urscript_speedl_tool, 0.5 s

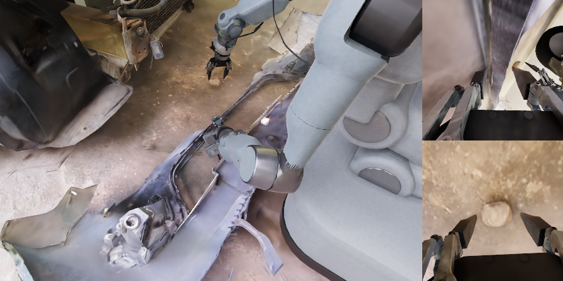R 25 915 1149, -17 98 7, 94 14 31, 73. L 27 932 890, -16 48 86, -49 -80 35, 42. Camera 954, 0 76 64, 100 0 0

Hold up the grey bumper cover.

speedl(in_tool([0.001, 0.000, -0.045, 0.00, 0.00, 0.00]), a=5) # right
rq_move(70) # right
speedl(in_tool([0.000, 0.001, -0.041, 0.00, 0.00, -0.01]), a=5) # left
rq_move(146) # left
